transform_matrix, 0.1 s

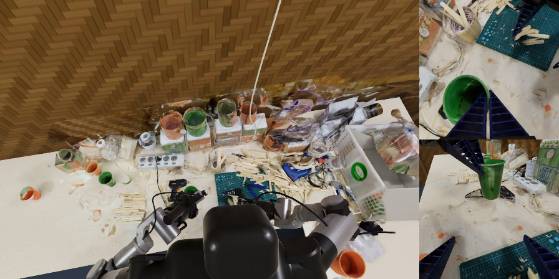R 263 -33 69, 28 92 -26, 96 -29 0, 103. L 289 89 130, 47 -43 -77, -83 -50 -23, 6. Camera 53 30 1275, 42 -3 -91, -9 -100 -1
right matrix: 0.079 0.955 0.284 0.263 0.247 -0.295 0.923 -0.033 0.966 -0.003 -0.259 0.069; gripper: 0.103
left matrix: 0.287 -0.833 0.473 0.289 -0.748 -0.503 -0.432 0.089 0.598 -0.230 -0.768 0.130; gripper: 0.006

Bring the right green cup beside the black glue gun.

right matrix: 0.080 0.955 0.286 0.263 0.247 -0.297 0.922 -0.033 0.966 -0.003 -0.260 0.069
left matrix: 0.239 -0.863 0.445 0.280 -0.766 -0.449 -0.460 0.072 0.597 -0.231 -0.768 0.117; gripper: 0.000
